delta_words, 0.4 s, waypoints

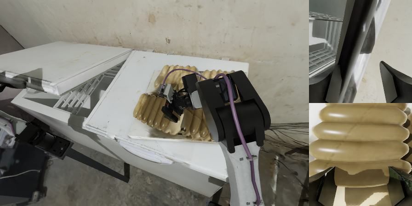R -65 644 397, -83 51 23, 28 2 96, 76. L -884 435 565, -11 45 89, -12 -89 44, 63. Camera 980, -16 81 57, 98 19 0

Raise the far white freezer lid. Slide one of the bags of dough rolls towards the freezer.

R left 39 up 20 away 5 tipaway 5 ccw 4 tipleft 5 close 1 L right 30 up 160 away 66 tipaway 4 tipleft 5 close 3
